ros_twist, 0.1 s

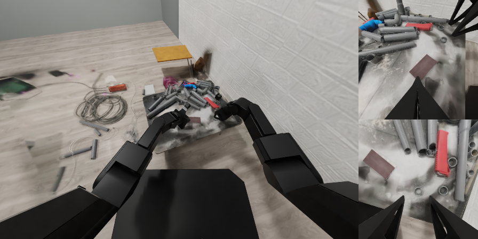R 599 -219 62, 31 24 -92, 60 -80 -1, 52. L 582 -27 56, 49 -57 -66, -76 -65 0, 0. Base. Camera 219 24 640, 52 -1 -86, -1 -100 0

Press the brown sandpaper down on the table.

right_twist: {linear: {x: 0.012, y: -0.006, z: -0.047}, angular: {x: 0.00, y: 0.00, z: 0.00}}
right_gripper: {position: 0.052}
left_twist: {linear: {x: 0.063, y: 0.016, z: -0.066}, angular: {x: -0.01, y: 0.01, z: 0.07}}
left_gripper: {position: 0.000}
cmd_vel: {linear: {x: 0.000, y: 0.000}, angular: {z: 0.00}}
